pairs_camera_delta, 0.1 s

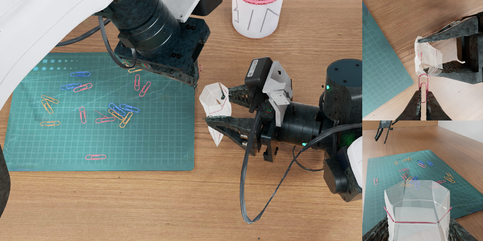R 57 -16 752, -91 -20 36, 36 -80 48, 48. L 11 -59 679, 42 44 79, 80 23 -55, 7. Camera 715, -3 -50 -87

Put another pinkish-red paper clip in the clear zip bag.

R: position x=+0 y=+0 z=+0 grip=-5 | L: position x=+14 y=+8 z=+7 rotation rx=-4.6 ry=-1.8 rz=-3.9 grip=-4
